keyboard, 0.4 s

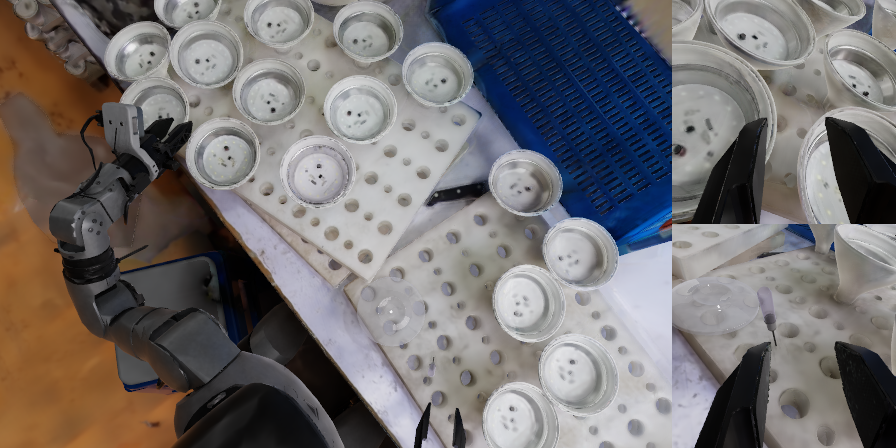R 159 767 -107, 21 26 94, 97 -15 -18, 37. L -244 693 322, 39 43 82, 91 -29 -29, 33. Camera 849, 0 97 23, 100 0 0

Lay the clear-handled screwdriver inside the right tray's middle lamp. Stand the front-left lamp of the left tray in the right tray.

R> a6 f16 w20 i1 q1 l2 x1 L> a47 f3 w4 k1 q11 l3
